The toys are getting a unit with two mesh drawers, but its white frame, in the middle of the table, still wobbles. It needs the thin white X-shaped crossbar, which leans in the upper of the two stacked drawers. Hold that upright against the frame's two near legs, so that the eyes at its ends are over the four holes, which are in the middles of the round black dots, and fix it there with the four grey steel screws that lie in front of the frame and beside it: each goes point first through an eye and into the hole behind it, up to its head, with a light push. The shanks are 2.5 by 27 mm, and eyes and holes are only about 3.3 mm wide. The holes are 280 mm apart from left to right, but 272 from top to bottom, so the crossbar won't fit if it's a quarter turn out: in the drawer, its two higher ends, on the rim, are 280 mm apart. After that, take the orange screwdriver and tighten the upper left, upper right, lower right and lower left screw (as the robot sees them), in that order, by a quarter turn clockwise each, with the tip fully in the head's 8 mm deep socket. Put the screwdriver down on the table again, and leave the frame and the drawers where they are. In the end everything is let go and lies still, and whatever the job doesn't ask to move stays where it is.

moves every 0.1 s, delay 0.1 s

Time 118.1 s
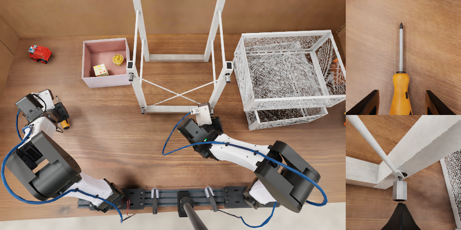C571 R545714325534557574586450499000 L385717331475579555590499543044

hold
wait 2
R498500501
R495500502
R495499504
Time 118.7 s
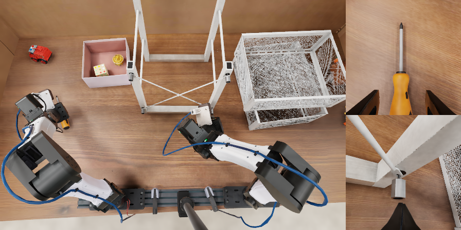C571 R546714325535557574586449499000 L385717331475579555590499543044

R495499506
R496499507
R496499507
R495499508
R495499508
R495499509
R494499509
R494499510
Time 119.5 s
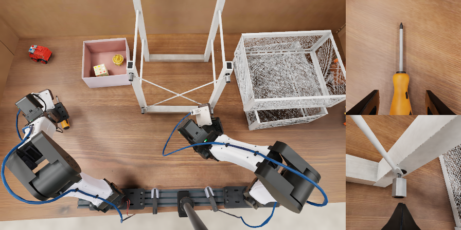C571 R545714325535557574586449499000 L385717331475579555590499543044

R495499510
R495499510
R495499511
R495499510
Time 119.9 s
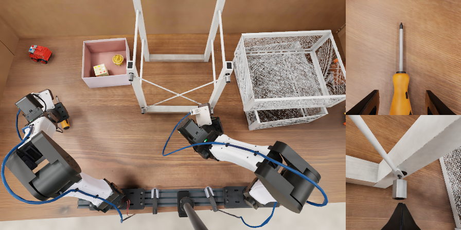C571 R545714325534557575586449499000 L385717331475579555590499543044

R495500510
R494500510
R494500509
R496500507
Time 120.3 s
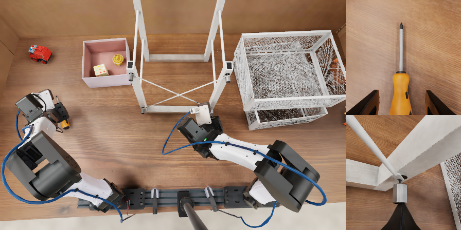C571 R545714326535557575586449499000 L385717331475579555590499543044

R497500505
R497500503
R498500501
R498499501
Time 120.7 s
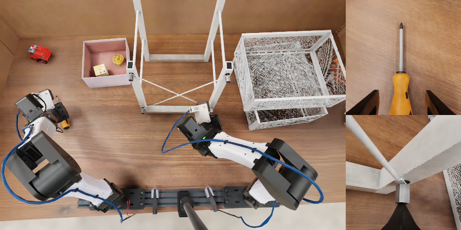C571 R544714327535557574586449499000 L385717331475579555590499543044

R498499501
R498499501
R499499501
R500500500
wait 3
R500500493 L498506502503500501500
R500500486 L497511504505500502500
R501500479 L499520503505500502500
R502500473 L503529499504500499500
